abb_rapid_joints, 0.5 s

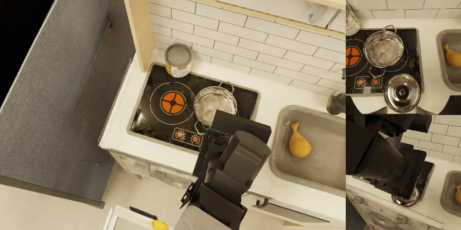R joints -15 78 31 -6 -9 -11, 281 -58 141, 61 -1 -79, -3 -100 -1, 47. Camera 149 -3 819, 29 10 -95, 30 -96 -1
MoveAbsJ [-15.2,78.1,30.8,-5.9,-8.7,-10.5], vmax, fine, tool0;
g_MoveTo 47.3;

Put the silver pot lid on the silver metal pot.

MoveAbsJ [-17.1,76.0,28.0,-4.5,-11.0,-13.2], vmax, fine, tool0;
g_MoveTo 46.5;
